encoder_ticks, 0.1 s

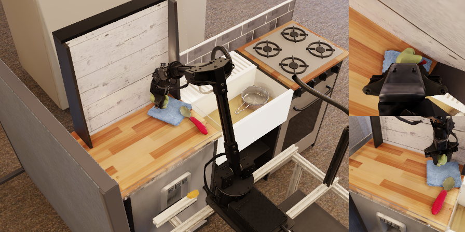R joints -9 25 11 0 39 -41, 391 -63 178, 26 -4 -96, 53 -83 18, 24. Camera -443 537 1134, 56 -44 -71, -62 -79 0
1948,2336,2173,2043,2486,1577,24

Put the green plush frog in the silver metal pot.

1948,2262,2184,2050,2555,1566,0
